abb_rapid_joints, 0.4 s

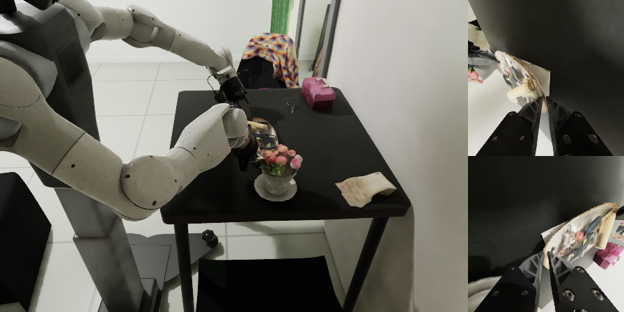R joints -38 -80 16 -74 -57 -11 52, 493 127 33, 39 41 -83, 14 86 49, 8. L joints 38 -27 -12 -53 81 -41 37, 494 364 36, 45 -60 -67, -1 74 -67, 6. Camera 372 -695 721, 4 77 -63, 100 -5 1
T_ROB_R: MoveAbsJ [-38.2,-80.0,16.3,-74.4,-56.6,-10.7,51.6], vmax, fine, tool0;
T_ROB_R: g_MoveTo 8.3;
T_ROB_L: MoveAbsJ [38.3,-27.3,-11.8,-53.0,80.8,-41.2,37.2], vmax, fine, tool0;
T_ROB_L: g_MoveTo 6.3;

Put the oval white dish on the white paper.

T_ROB_R: MoveAbsJ [-38.7,-80.4,15.8,-73.0,-57.1,-10.8,50.5], vmax, fine, tool0;
T_ROB_R: g_MoveTo 0.0;
T_ROB_L: MoveAbsJ [38.9,-28.4,-11.3,-51.4,81.4,-40.5,37.9], vmax, fine, tool0;
T_ROB_L: g_MoveTo 0.0;
